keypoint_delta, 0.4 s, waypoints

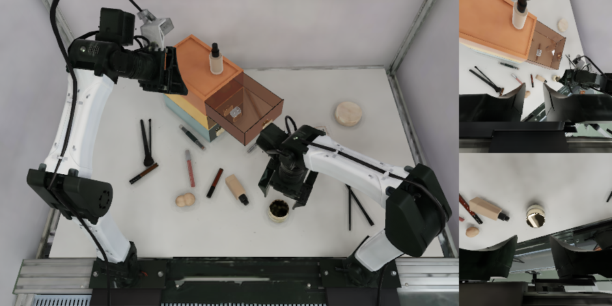R 115 835 353, 2 99 10, 90 3 -44, 75. L -145 610 547, 58 67 46, 80 -38 -46, 39. Camera 949, -3 86 51, 100 3 0

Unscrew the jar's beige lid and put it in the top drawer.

R503500497501503498509498492 L500500500504498498497502502
